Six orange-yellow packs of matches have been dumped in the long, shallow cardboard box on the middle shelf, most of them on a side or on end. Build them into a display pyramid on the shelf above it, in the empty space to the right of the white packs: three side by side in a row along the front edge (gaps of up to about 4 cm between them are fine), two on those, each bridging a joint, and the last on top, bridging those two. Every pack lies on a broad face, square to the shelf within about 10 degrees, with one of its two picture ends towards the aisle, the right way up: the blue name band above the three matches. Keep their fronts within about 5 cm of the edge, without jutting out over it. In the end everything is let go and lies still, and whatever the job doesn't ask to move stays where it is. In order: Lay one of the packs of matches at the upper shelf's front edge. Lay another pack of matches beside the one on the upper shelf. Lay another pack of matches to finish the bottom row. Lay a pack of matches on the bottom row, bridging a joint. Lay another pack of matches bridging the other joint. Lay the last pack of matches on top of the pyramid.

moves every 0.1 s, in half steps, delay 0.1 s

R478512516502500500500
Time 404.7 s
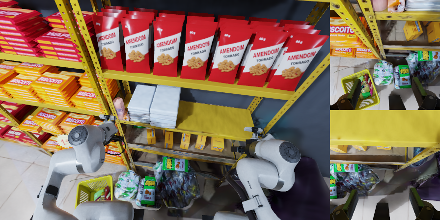C548 R611690345504589546600499492091e585643198 L430687359504587549600500492090e437644209

R455524533506502501500
R438532543508502501500
R462520526
R466518526504500502500
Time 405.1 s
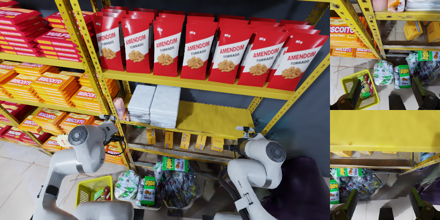C548 R603694351504587549600500491091e586641200 L430687359504587549600500492090e437644209

R459522532508500503500
R442536544510500503500
R463524528506500501500
R466520526506498501500
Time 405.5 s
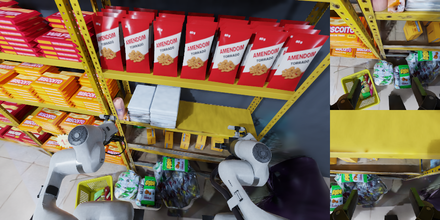C548 R594699357503584554600502491091e587637204 L430687359504587549600500492090e437644209

R459524530508498501500
R444540540510498501500
R465528528506500501500
R468520525508498501500
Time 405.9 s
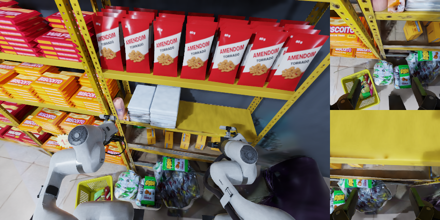C548 R586705363502581558600503493091e588632211 L430687359504587549600500492090e437644209

R458526526510498501500
R443542536510496503500
R464530526506498501500
R466522522506498501500
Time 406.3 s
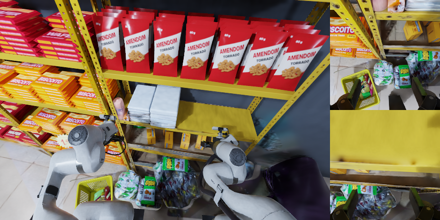C548 R578711369500578563600504495091e586626221 L430687359504587549600500492090e437644209

R456528521508498501500
R445544530510496503500
R468530523508498501500
R468524517506500499500
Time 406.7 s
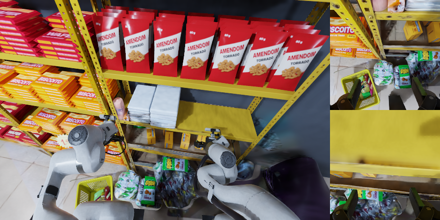C548 R569717373497574567600506498091e583621232 L430687359504587549600500492090e437644209

R453528513506498499500
R438544518508498501500
R465530516506500501500
R465524510504500498500
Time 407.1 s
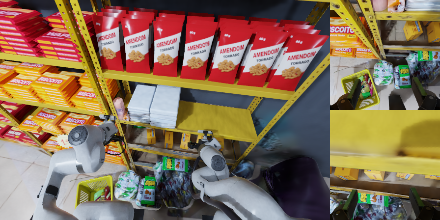C548 R560724376496571570600506500091e575620243 L430687359504587549600500492090e437644209

R450528505
R434542505504498500500
R463528508
R464526506
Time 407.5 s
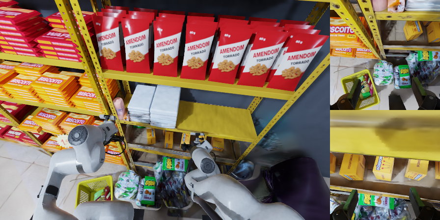C548 R550730377496570572600504501091e564621249 L430687359504587549600500492090e437644209

R450532503500502498500
R434542501
R464526504
R464526506498502498500
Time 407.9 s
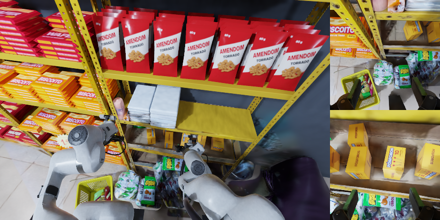C548 R540737377497569572600503501091e554625253 L430687359504587549600500492090e437644209

R453532509
R437544511498504496500
R463530508
R465530512498502498500
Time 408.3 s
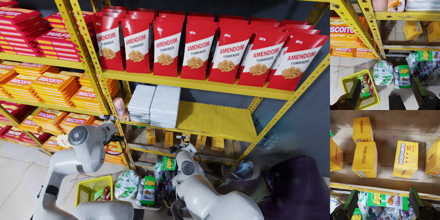C548 R531743378499571571600502500091e545631255 L430687359504587549600500492090e437644209

R458536518496502500500
R450544525494504499500
R464530518
R471524513
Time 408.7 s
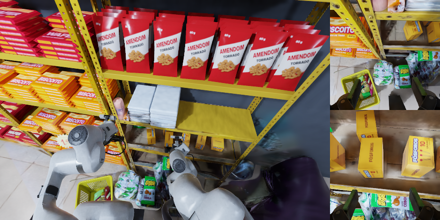C548 R523750381501572569600500498091e537636258 L430687359504587549600500492090e437644209

R479522514
R478524520498502500500
R480520516
R483514512
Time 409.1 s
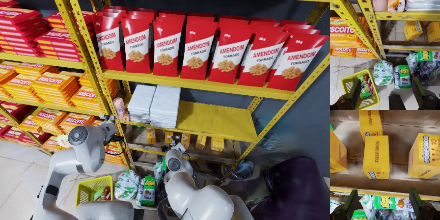C548 R518755384502573568600500497091e533640260 L430687359504587549600500492090e437644209

R489512509
R489512509500502498500
R487510507
R487510507
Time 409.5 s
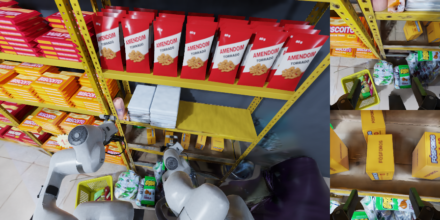C548 R516757385502573568600500496091e531642262 L430687359504587549600500492090e437644209

R491510507
R497508506
R496502504
hold
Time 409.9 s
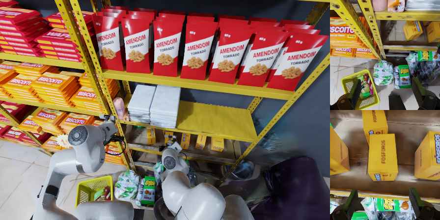C548 R514759387503574568600499496091e529644263 L430687359504587549600500492090e437644209

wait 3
R500522522498502500500
R502540538
R503546548
R499524528
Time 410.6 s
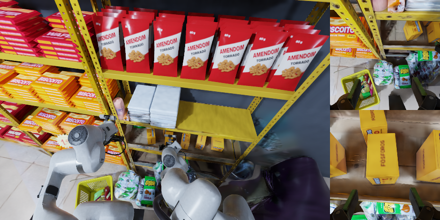C548 R515764391504574567600499495091e527647268 L430687359504587549600500492090e437644209

R495518515
R495518515
R500524522
R500518520
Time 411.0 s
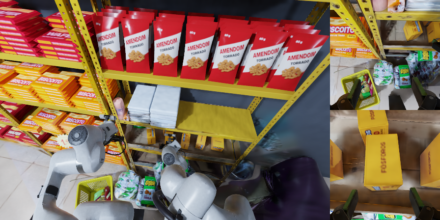C548 R515768395504574567600499495091e526650273 L430687359504587549600500492090e437644209

R499514512
R499512510
R499512512
R499512512
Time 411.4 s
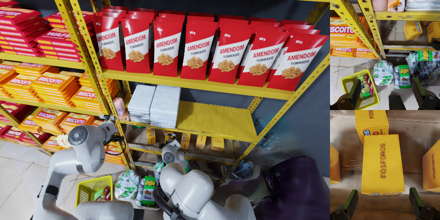C548 R515771398504574567600499495091e525653277 L430687359504587549600500492090e437644209

R499512512
R499508508
R498502504
hold
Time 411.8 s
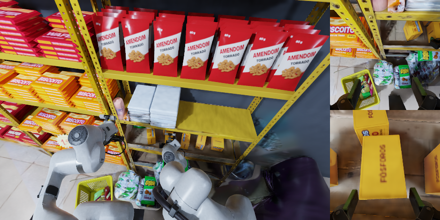C548 R515773400504574567600499495091e524655279 L430687359504587549600500492090e437644209

hold
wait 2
R500500500500500500460
R500498500500500500460
R500498500500500500460
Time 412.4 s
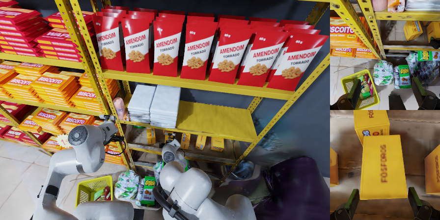C548 R515773400504574567600499495083e524655279 L430687359504587549600500492090e437644209

R500498500500500500460
R500490498502500500460
R501480494506500499460
R499458488510500501460
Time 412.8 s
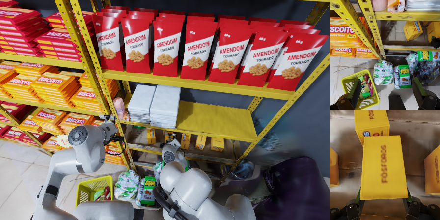C548 R515771400504574568600499495067e524654278 L430687359504587549600500492090e437644209

R500444484514500501460
R501462490510500499490
R504488496
R502502504
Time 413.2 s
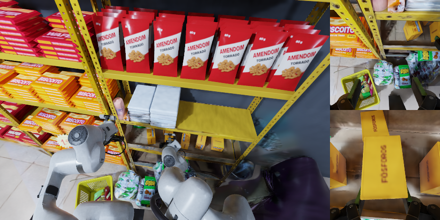C548 R514764397503569572600500496067e523653270 L430687359504587549600500492090e437644209

R501498508
R496500502
hold
hold
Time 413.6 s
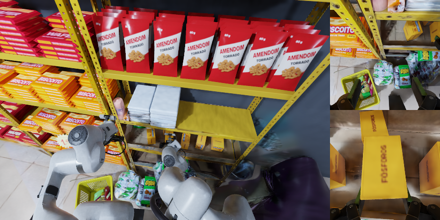C548 R515764397504569573600500495067e523653270 L430687359504587549600500492090e437644209

hold
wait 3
R510458477505506508490
R519418454509512513490
R524402421510514517490
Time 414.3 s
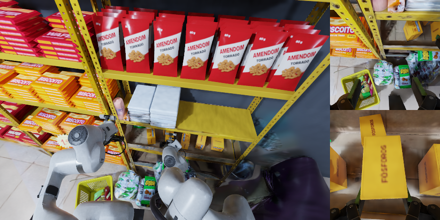C548 R516759396503566575600504493067e524652267 L430687359504587549600500492090e437644209

R523416407506516517490
R523428409506516516490
R523430407502514516490
R520432401500512520490
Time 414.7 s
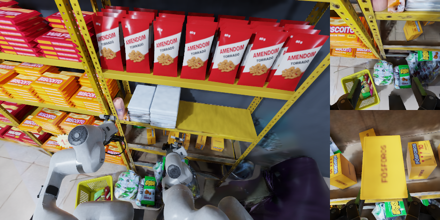C548 R519741379503562578597517483067e533643243 L430687359504587549600500492090e437644209

R524432403496512522490
R525426413495510527490
R524418419493510531490
R530412437489506533490
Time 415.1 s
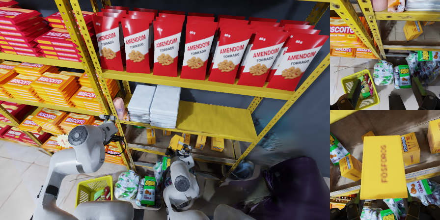C548 R523725362498563577590534475067e552638220 L430687359504587549600500492090e437644209

R531408447488502535490
R533408468488496537490
R534410478490494535490
R535418488492492535490e597514470
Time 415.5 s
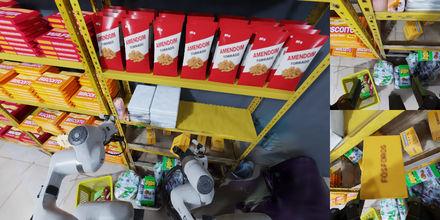C548 R529705353481565573578555471067e579638205 L430687359504587549600500492090e437644209

R535420492496490537490e586522475
R536430498498486536490
R536438500500484536490
R536446502502484536490
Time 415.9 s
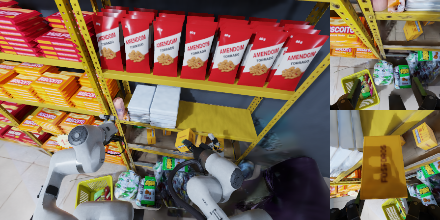C548 R536688353459559570562574474067e598641201 L430687359504587549600500492090e437644209

R539452504504486536490
R543464510504488536490
R546468515506488536490
R553480523508492535490e584516532
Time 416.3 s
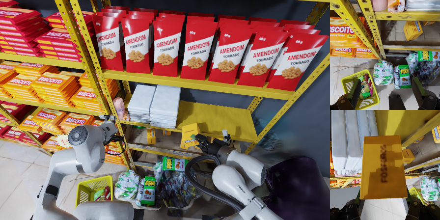C548 R545677355440543568543589481067e616644204 L430687359504587549600500492090e437644209

R555486529510496537490e584520536
R536498520506498521490
R534504521508500517490
R543510528508506521490
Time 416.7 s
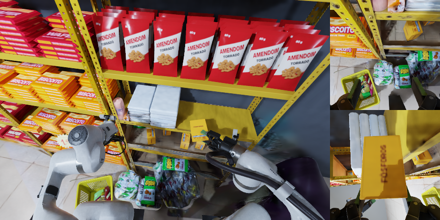C548 R555675359432526568524596487067e630647209 L430687359504587549600500492090e437644209

R549512531511506525490
R537522532512504519490
R537524532511506513490e525500532
R537526530509508513490e499488514
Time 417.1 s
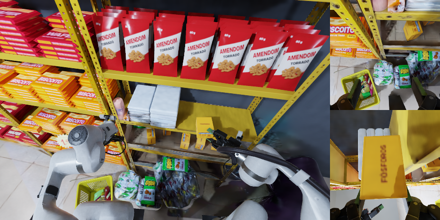C548 R566677366433511574509599493067e644652217 L430687359504587549600500492090e437644209

R527520523507506509490
R514514517505504506490
R507514513
R503518510502500504490
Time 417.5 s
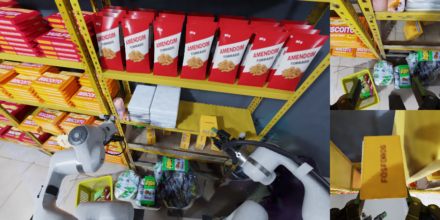C548 R571681371436503577503600498067e643650219 L430687359504587549600500492090e437644209

R503518510
R501516508
R501514508502500502490
R499512508e512500517
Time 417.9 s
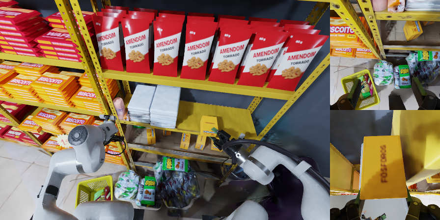C548 R573684372437501578501600499067e643649221 L430687359504587549600500492090e437644209

R501516508e514502517
R499510506
R496506502
R496504500
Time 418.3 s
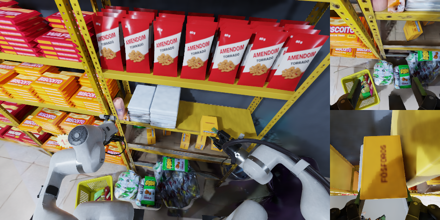C548 R574686374437500578500600500067e645649223 L430687359504587549600500492090e437644209

R496504498
R496502498
R496502498
R496502498
R496502500
hold
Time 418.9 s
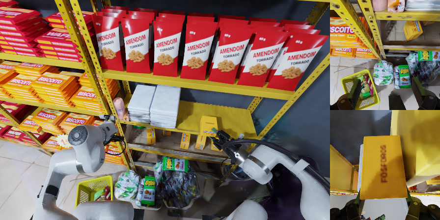C548 R574686374437500578501600500067e645649223 L430687359504587549600500492090e437644209

hold
hold
hold
R500500500500502502524
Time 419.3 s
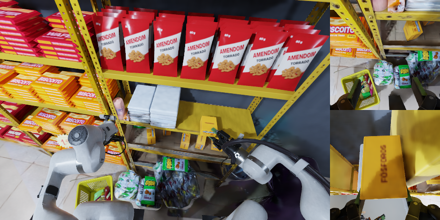C548 R573686374437500578501600500067e645649223 L430687359504587549600500492090e437644209

R500500500500502502524
R500500500500500500524
R500500500500500500517
R483498476500500500508
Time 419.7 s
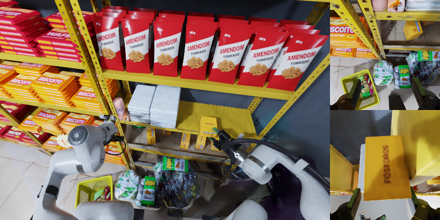C548 R573686374437500578500600500087e645649223 L430687359504587549600500492090e437644209

R465498451e500530460
R473500456e502532464
R486476483
R482454504
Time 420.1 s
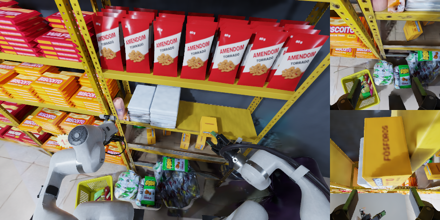C548 R569685367437499578500600500091e645652218 L430687359504587549600500492090e437644209

R481446506
R495454509
R506476516
R502494516
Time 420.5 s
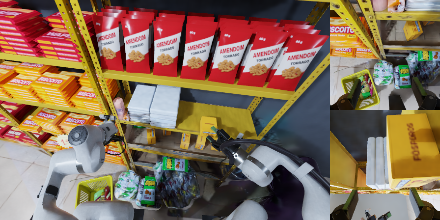C548 R567676369437500578500600501091e645651220 L430687359504587549600500492090e437644209

R503504526e507484531
R503500534e506480538
R506500536
R503500532
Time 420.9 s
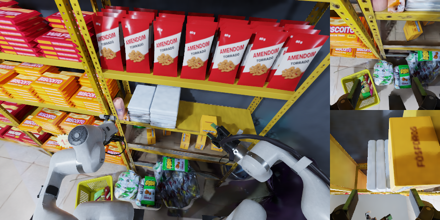C548 R567675374437500578500600500091e645648225 L430687359504587549600500492090e437644209

R504500522
R504500518
R504500516
R504500516
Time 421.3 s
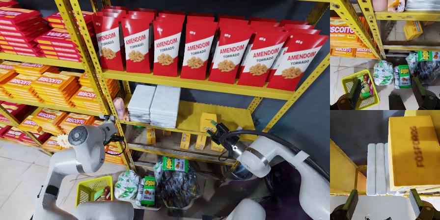C548 R568675379437500578500600500091e645645230 L430687359504587549600500492090e437644209

R502500516
R501502512
R501500512
R501500512
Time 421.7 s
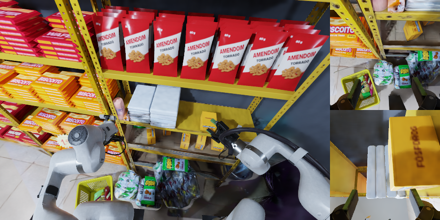C548 R568675381437500578500600500091e645643232 L430687359504587549600500492090e437644209

R501500508
hold
hold
hold
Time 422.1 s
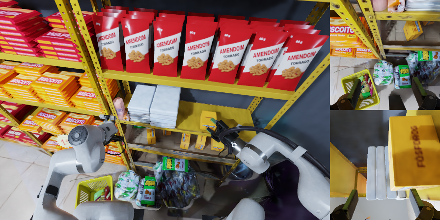C548 R569675383437500578500600500091e643642233 L430687359504587549600500492090e437644209

hold
R489508487496506484500
R477514472491512471500
R466518465488514463500
R466520467492514463500
R465528469492514465500
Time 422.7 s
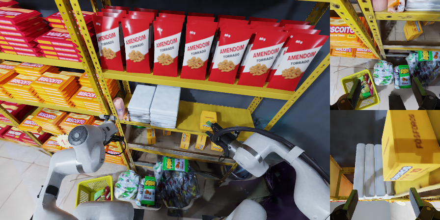C548 R564679377444517581521598494091e633636230 L430687359504587549600500492090e437644209

R461532470492512465500
R457542474494510462500
R456546478496508464500
R473530489498508478500
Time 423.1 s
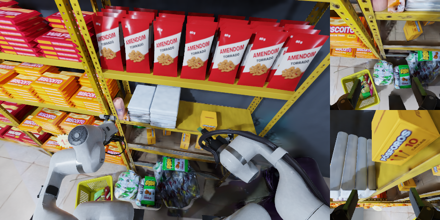C548 R555687371457534584546588488091e613627226 L430687359504587549600500492090e437644209

R473530493498506480500
R469538491499504474500
R461548490498502476500e393496493
R466546499498502478500e389502495
